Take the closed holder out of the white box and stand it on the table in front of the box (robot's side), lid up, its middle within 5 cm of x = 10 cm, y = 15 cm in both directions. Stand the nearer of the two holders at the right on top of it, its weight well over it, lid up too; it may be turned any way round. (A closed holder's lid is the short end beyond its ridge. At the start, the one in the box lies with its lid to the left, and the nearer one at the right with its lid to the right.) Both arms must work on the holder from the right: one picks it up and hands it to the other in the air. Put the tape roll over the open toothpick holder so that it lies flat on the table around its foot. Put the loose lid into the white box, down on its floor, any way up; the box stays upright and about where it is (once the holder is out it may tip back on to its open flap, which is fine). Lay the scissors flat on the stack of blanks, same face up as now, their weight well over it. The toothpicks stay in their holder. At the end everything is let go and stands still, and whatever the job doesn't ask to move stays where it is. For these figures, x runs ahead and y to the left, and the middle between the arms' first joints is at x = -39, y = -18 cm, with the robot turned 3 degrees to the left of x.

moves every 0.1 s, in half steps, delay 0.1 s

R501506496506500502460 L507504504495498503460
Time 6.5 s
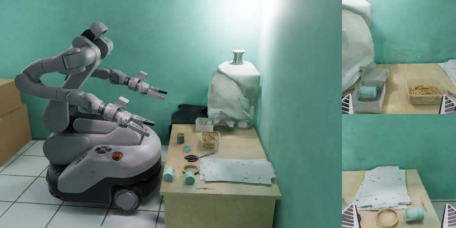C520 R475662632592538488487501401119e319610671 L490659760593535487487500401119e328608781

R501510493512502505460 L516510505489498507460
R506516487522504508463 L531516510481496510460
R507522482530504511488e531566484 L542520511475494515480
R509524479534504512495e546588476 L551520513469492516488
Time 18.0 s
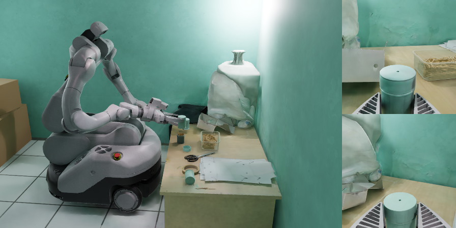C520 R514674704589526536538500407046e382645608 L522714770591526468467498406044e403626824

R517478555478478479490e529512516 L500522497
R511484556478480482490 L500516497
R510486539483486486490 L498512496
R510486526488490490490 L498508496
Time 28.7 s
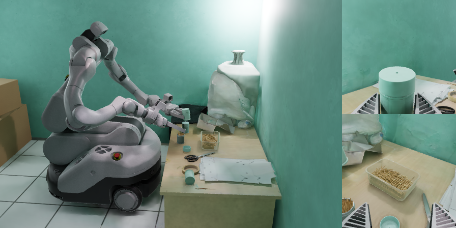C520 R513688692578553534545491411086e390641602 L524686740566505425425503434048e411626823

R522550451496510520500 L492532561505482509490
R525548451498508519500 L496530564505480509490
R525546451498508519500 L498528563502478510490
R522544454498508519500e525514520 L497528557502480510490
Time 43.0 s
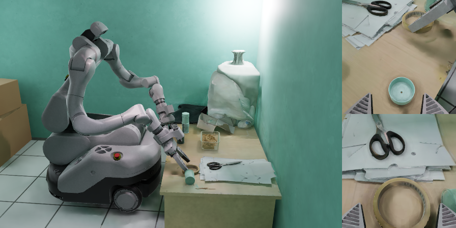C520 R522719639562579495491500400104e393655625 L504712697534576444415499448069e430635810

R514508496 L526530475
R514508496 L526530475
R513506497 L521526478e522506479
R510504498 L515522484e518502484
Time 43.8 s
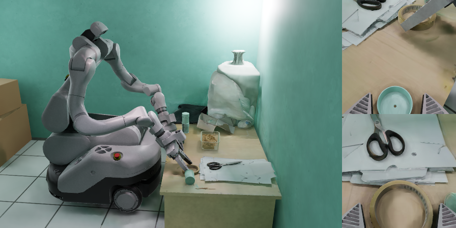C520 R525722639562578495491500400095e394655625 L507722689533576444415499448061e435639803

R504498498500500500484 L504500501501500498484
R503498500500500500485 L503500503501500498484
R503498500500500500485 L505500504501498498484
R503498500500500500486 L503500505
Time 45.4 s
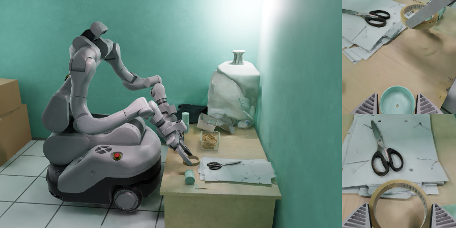C520 R525708638561579495491500400086e399656628 L508708689535576445415500447052e437637804

L497498497
hold
hold
hold
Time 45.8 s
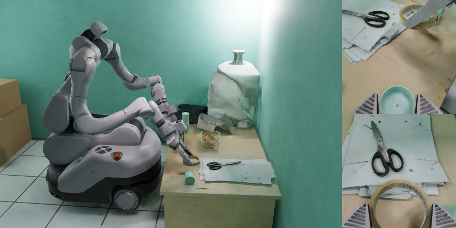C520 R525708638562579495491500400086e399656628 L508708689534576444415500447052e437637804

R499498507501498498490 L506498508500498503490
R499496514504496498490 L510494516
R497492523507494498490 L519492534500494503490
R496488533508492496490 L524490546501490506490
R493486546512488495490e481488466 L524492553501488508490
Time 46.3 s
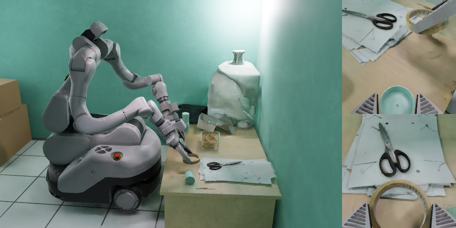C520 R525706642563578500495504400086e398655626 L512705693536575445417498444052e437635806

R492484551512486495490e477486458 L526492557501488508490e505474522
R491486549512486495490 L526492557501488508490e507470526
R490484554514486496490 L544484567502486504490
R489484551514486496490 L539484563502486504490
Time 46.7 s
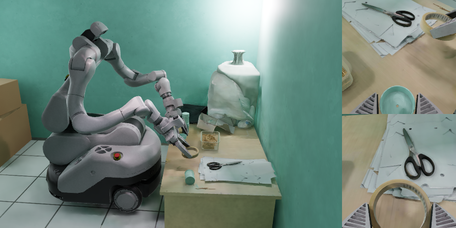C520 R523702653565575514506513401086e395653620 L517702703536577447423493437052e437632810

R492482551512488495490e483488473 L530488561502486507490
R492484548512488495490e485488475 L527490558502488510490e512468520
R490484554515486494490 L528490557502488510490e518458522
R492484551512486495490 L545482568505488504490
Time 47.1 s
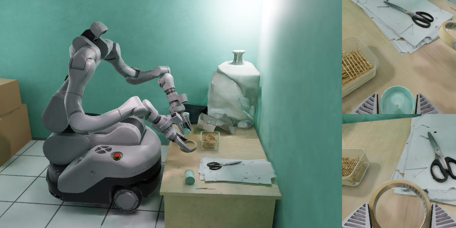C520 R521698664566570528516523404086e392651616 L523699714537579450429489430052e437628813

R493484549512486495490 L545480562505488504490
R492484551512486495490 L536486560505492507490
R492486551512486495490 L534488559505492507490e527446517
R491486552512486495490 L535486562506492508490e530438520
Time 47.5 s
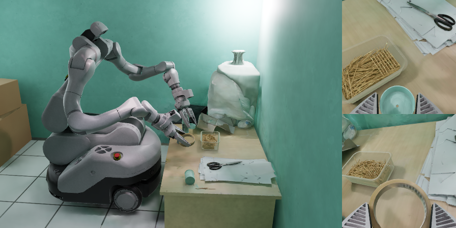C520 R520694675565564541527531409086e391650614 L530695725537581455434488426052e441621816

R492488551512488495490 L550476572507490504490
R492494551505486497490 L546476566506492505490
R492500551500486497490 L536484560505494509490
R499500548493486496490 L539482563506492508490e529442506
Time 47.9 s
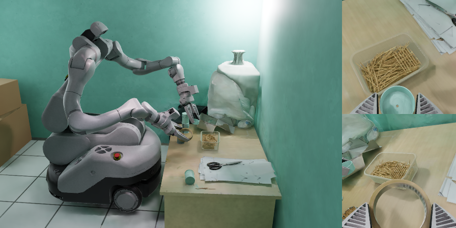C520 R518692687561559552537536415086e391650614 L538692737535584459439487422052e446612818

R499506551487484497490 L542480565506492505490e528438507
R501504552483484496490 L552472569506490502490
R504502552483484496490 L549478566506488502490
R504502555483484496490 L540494564509486505490
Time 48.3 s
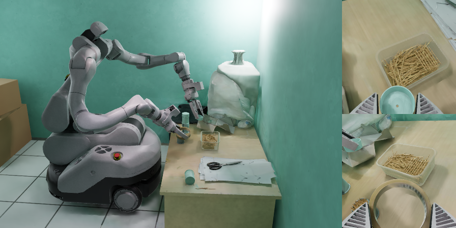C520 R516694697556564553547528417086e399651616 L545689749533587464444487418052e451603818

R505502551483484496490 L536506560509484505490e522472492
R504504552483484496490 L536512558507482504490e521474494
R505504551483484496490 L549502563508478499490
R505504553484484497490 L541508560509478502490
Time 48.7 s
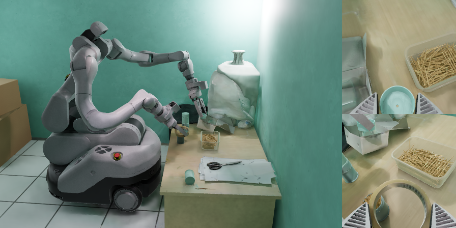C520 R514696709550569552558518420086e409651621 L552691761534590473455491411052e455599817

R507504552483484496490e564488519 L532516552507480504490
R506502549485486496490e562482512 L529516547507482504490e520480488
R511496537488488495490 L522514539505486504490e520472491
R507498532490490497490 L535494542504486498490
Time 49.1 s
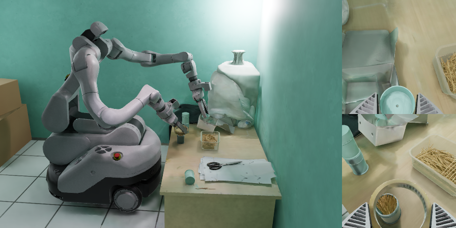C520 R513698719545574549566508426086e420650625 L558695771534592483467495406052e459598814

R505500519494494498490 L522494523504492498490
R506500515494496498490e530482491 L511502512502494501490
R502504517493496499490e536478488 L511504515502494501490e512476495
R515496510495496496490 L510506516502494501490e511472496
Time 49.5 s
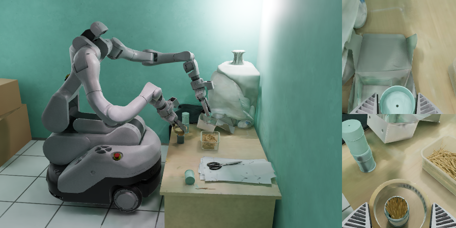C520 R512699724543576548570505429086e425648627 L562695776536592487473497404052e461596813

R511496509495496496490 L523488522503494497490
R506500508 L516492515501494498490
R502502510496498499490e525482492 L508500512
R501504508e527478486 L506502508502496501490
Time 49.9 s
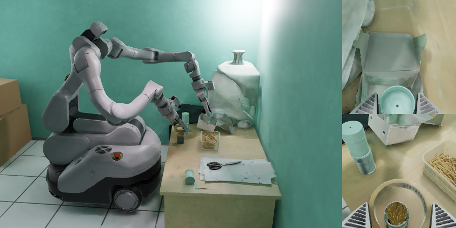C520 R512699727542578547572502431086e430645627 L563696779536593489477498403052e463592812

R517494501497500497490 L508502509e509480495
R509498505 L505502507e508476496
R499502507498498499490 L517486511501496496490
R497504503e513488490 L511490506
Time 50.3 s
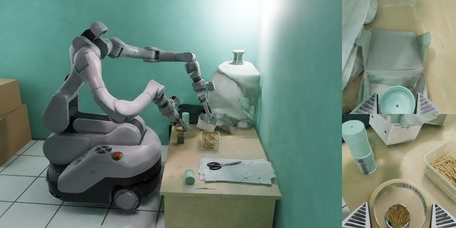C520 R513699728543578546573501431086e434643626 L564697780535593491478499402052e464590811

Re512486489
R511496496
R504500498
hold
